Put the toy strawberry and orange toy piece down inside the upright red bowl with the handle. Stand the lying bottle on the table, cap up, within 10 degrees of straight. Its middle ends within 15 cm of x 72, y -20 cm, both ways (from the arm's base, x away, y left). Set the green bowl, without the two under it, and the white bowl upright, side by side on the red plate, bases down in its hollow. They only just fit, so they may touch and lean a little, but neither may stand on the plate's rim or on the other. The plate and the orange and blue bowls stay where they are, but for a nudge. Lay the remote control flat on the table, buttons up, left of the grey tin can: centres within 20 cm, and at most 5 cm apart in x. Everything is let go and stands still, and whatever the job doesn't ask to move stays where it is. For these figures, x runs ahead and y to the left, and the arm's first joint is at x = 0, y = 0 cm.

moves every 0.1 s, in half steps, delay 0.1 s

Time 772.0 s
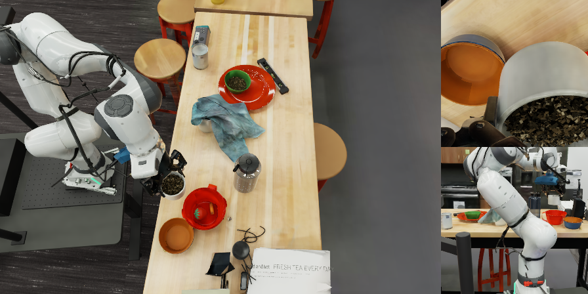C563 R464715328524594477566502575083e356654421

R540452579497484488490
R537454563497488490490
R540454569497486490490
R544456573499486490490
R551458582499486488490
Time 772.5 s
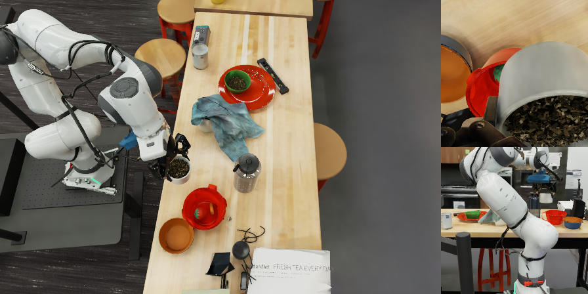C563 R468712340526594479559502581083e352656423

R543460567499488488490
R546460571499488488490
R546460575499488488490
R551460584499488490490
R544462571499490490490e483498493
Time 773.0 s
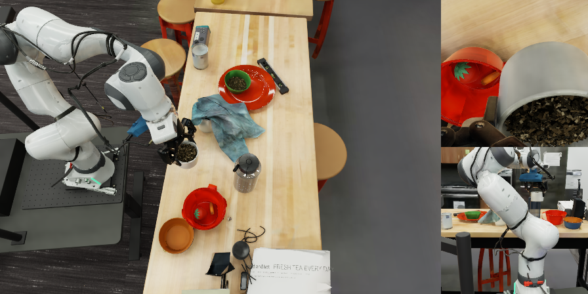C563 R473711354528594482550502586083e349656423

R546462573499490490490e485496489
R550462576501488488490
R555464584501486490490
R550466568501490490490
R552464572501490490490
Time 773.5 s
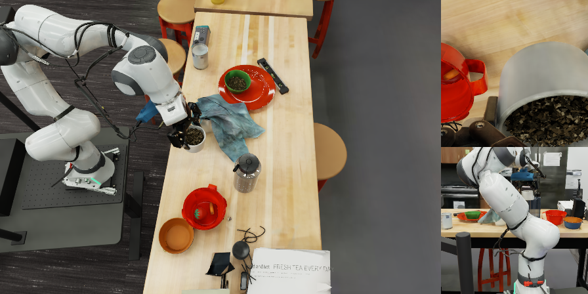C563 R479710368530594483543503590083e348656423

R554464576503488490490
R557462588503486490490
R550464572505490490490
R552464576505490490490
R555464580505488490490
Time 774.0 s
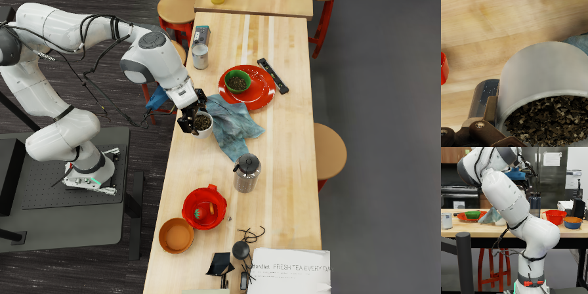C563 R485709381531594485535503594083e348655422

R560464592505486490490
R552464576505490490490
R554466578505490490490e516482473
R557466580505490490490e520482472
R563468587505488490490
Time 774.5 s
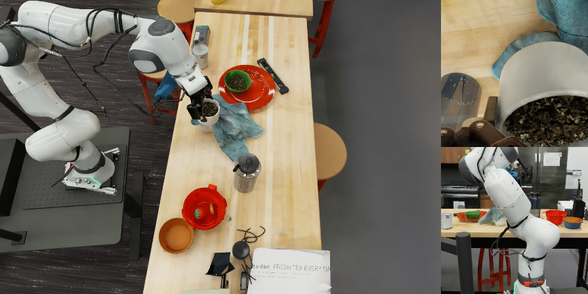C563 R490709394532594489527503596083e351654421

R558468570503490488490
R562470567503492488490
R570472567501492488490
R578476574501492486490
R573474558501494486490
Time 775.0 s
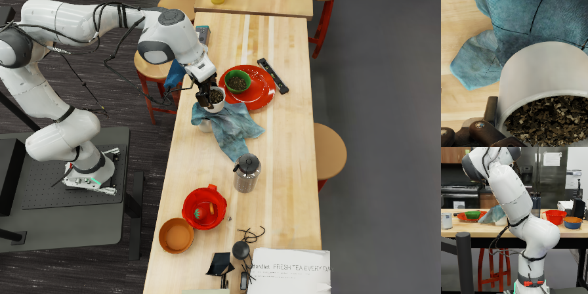C563 R495710409531595493519501598083e355653418

R575476560501496486490
R577478562501496486490
R584480571503496486490
R575476558503496486490
R577480560503498484490
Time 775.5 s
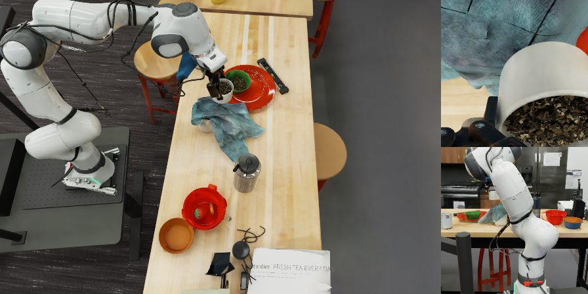C563 R503714421531595493515502599083e363652417

R579482562503498484490
R586488571503498484490e564506495
R575482558503500486490e552506496
R577484560505500486490
R579486562505500484490
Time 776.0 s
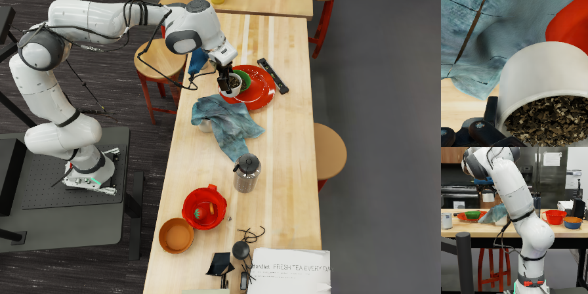C563 R511719432531595494513503599083e372653417

R586492569505502484490
R575488556503502484490
R579494560503504484490
R584498566501504484490
R588504571501504484490
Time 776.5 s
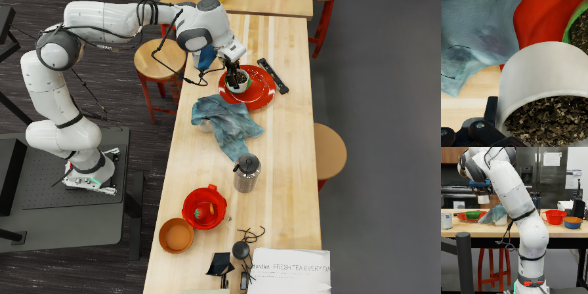C563 R519724442531595496512501599083e381658420

R581498562501504484490
R575498556499504486490
R568492551501504486490
R564486549501502488490
R558482546501502488490
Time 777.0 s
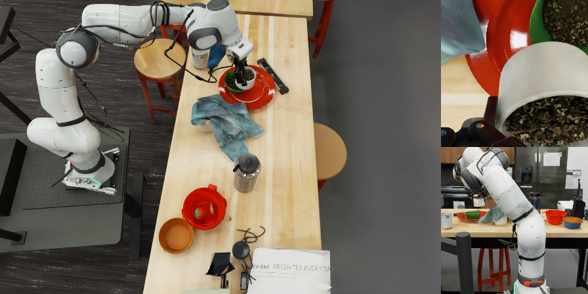C563 R527730450533594495512501599083e388665427

R551478540503502490490
R547474536503502490490
R543472535503502490490
R541472533503502490490
R539472533503502490490
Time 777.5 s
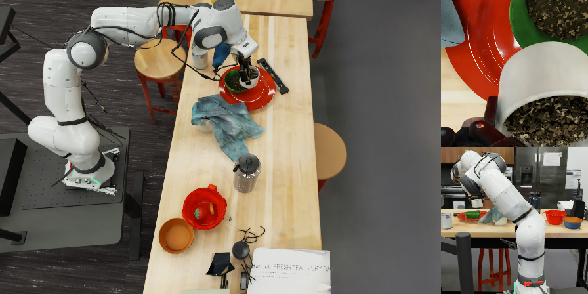C563 R531733454533594494512502599083e393670429

R539472533503502490490
R536470529505502488490
R532468526505502488490
R528466524505502490490
R528464522505502490490
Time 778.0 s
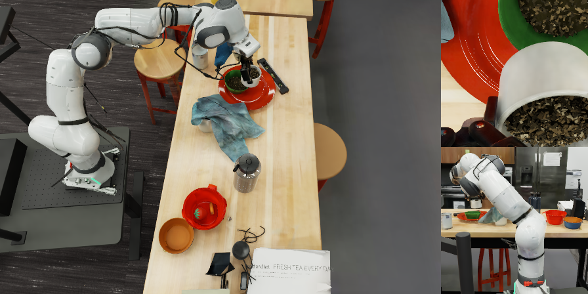C563 R533734456533594494512502599083e395672430

R528464522505502490490
R528464520505502490490
R523470516503500490490
R517480511501500492490
R510490505
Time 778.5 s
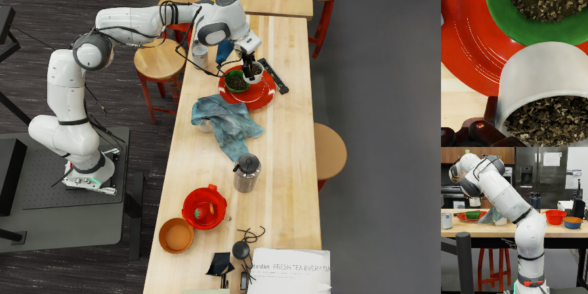C563 R535731458535593495513500599083e396673430

R508498499
R506500498
R506500496
R502500496
hold
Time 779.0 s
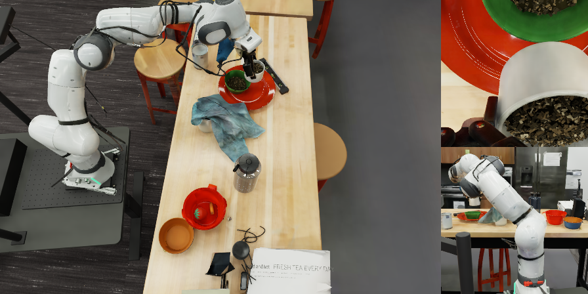C563 R536730459537593495513500599083e396673430

hold
R496500498
R496500500
R494502500
R494502500
R494502500
R512520497500504494490
R532538493499506488490
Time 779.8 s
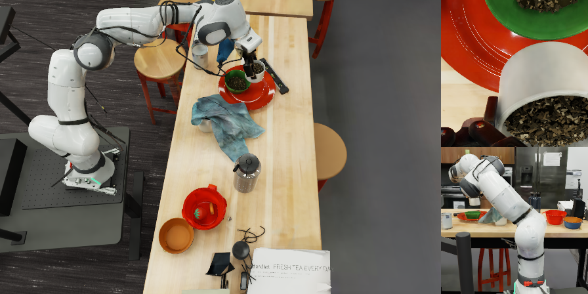C563 R537730459538592495513500599083e396674431

R543556488497510484490
R547568488495510484490
R535572491495508488490
R524566496497506492490
R514546499
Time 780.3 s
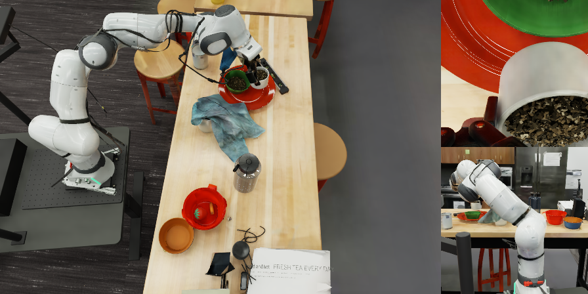C563 R543740457545589492517500598083e397678434

R506538502
R500532504
R498530506
R496530506
R495528506
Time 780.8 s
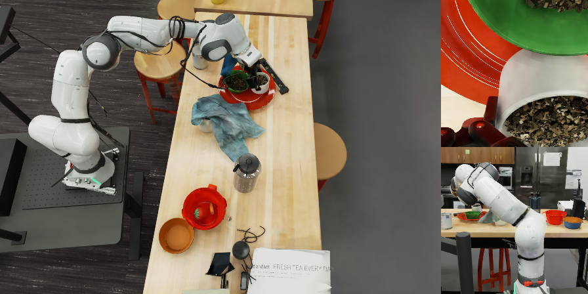C563 R544746456546588490519501598083e398681436

R495528508
R495524508
R497524508
R496524506
R498520506
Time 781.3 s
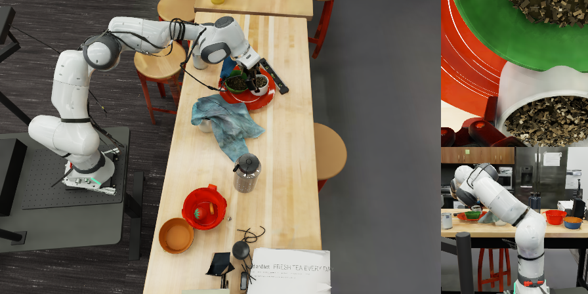C563 R543749456546588490519501598083e397682437

R498516506
R498512506
R497510508
R497510508
R496510506
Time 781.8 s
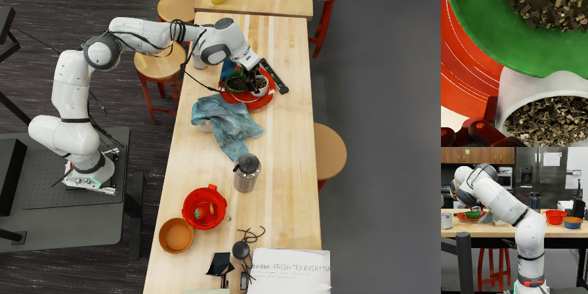C563 R543751456547588490519501598083e397683437

R498508504
R498504502
R498504502
R498504502
R498504502
R498504502
R498504502
R498504502
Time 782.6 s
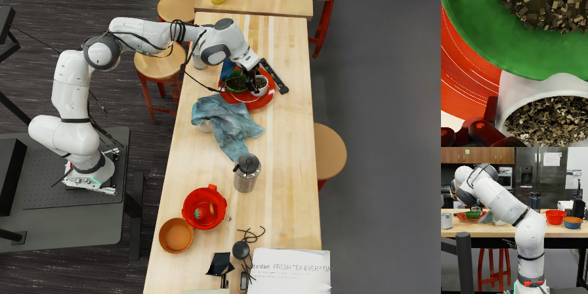C563 R543751457546588491519500598083e398682437

R498504500
R498504500
R498504500
R498504500498500500514
R498504500498500500505
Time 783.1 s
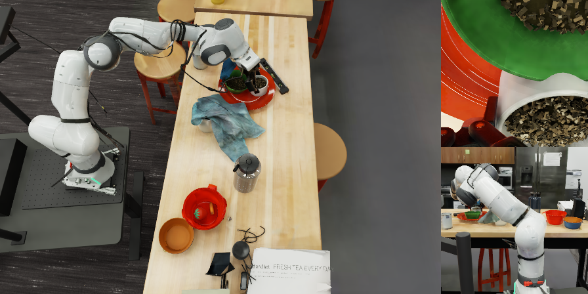C563 R543751457546588492519499598083e398682437

R498504500498500500505
hold
R505492492
R507488489
R507488489
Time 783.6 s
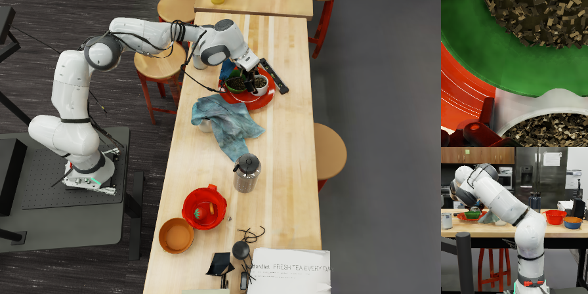C563 R542753458545589492518499598088e398682437

R507488489
R505490494
R502494498
hold
R486472505
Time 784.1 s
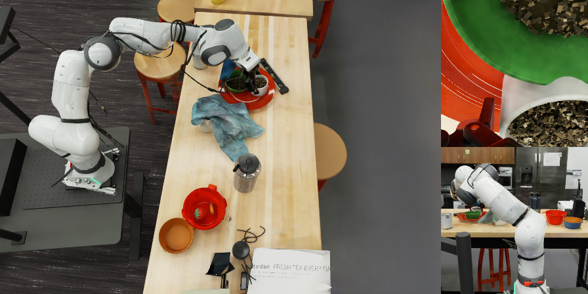C563 R543752457546588491519500598088e397682437

R473448508
R457424512
R441416513
R418412507505500508500
R402414498505500510500
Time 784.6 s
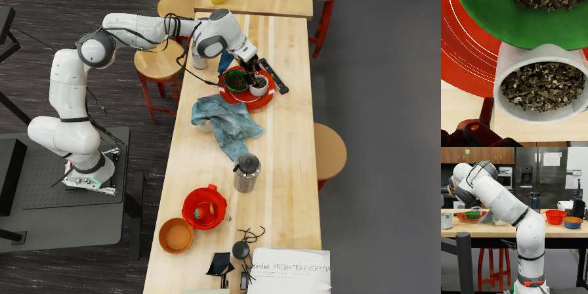C563 R541740459550586489519501598088e392679437

R381418492505500512500
R365424487505500512500
R354430486507500511500
R348436486507500513500
R383468487507498513500e411444461
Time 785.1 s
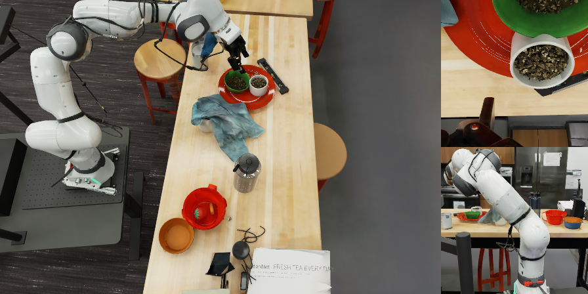C563 R524720459551585489519502598088e377667434

R421500490507498513500e448466472
R457522489503498512500
R477530488501500510500
R483526491501500508500
R486520495501498508500
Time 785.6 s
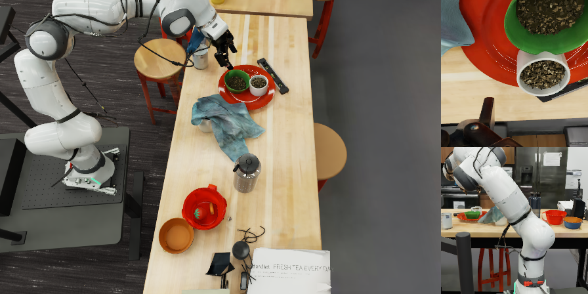C563 R514715458549587491519500598088e367661430

R486516499500498506500
R490508503502498506500
R492504505
R496500504
hold
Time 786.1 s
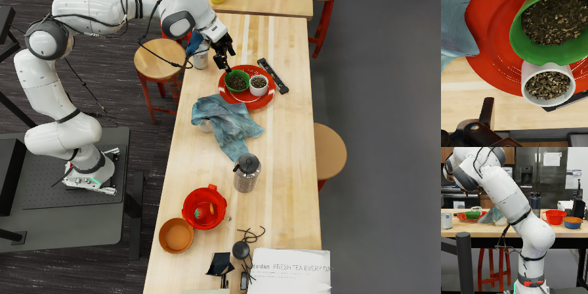C563 R512718457546588490520500598088e367661430

hold
hold
hold
hold
hold
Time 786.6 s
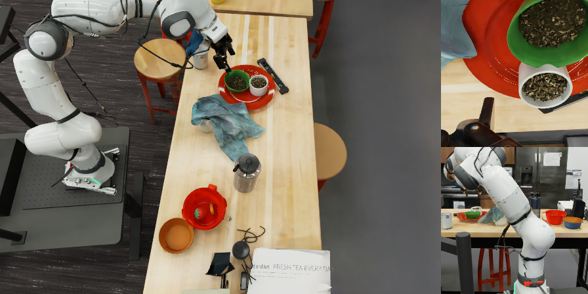C563 R512717457546589492519499598088e367660429

hold
hold
hold
hold
hold
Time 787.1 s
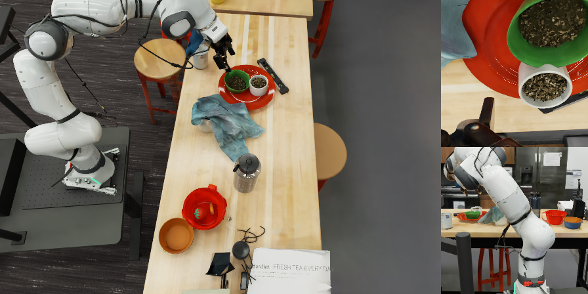C563 R512717457546589492519499598088e367660429

hold
hold
hold
hold
hold
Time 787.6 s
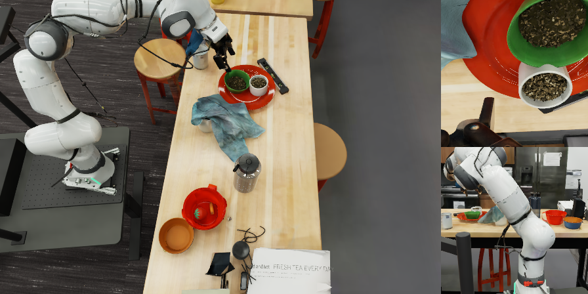C563 R512717457546589492519499598088e367660429

done
